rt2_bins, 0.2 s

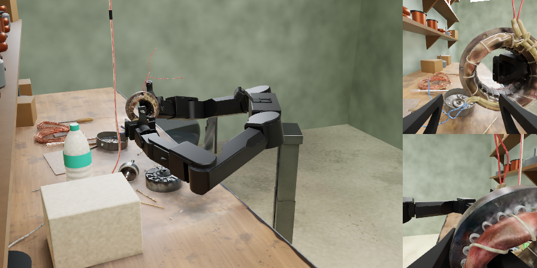R 549 39 235, -31 92 25, 94 34 -4, 35. L 616 115 198, 47 -86 20, -88 -47 4, 72. Base. Camera 256 1788 756, 6 -94 -34, -100 -6 0

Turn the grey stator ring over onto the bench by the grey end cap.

0 127 130 127 126 127 127 255 135 110 129 127 129 127 68 128 128 128
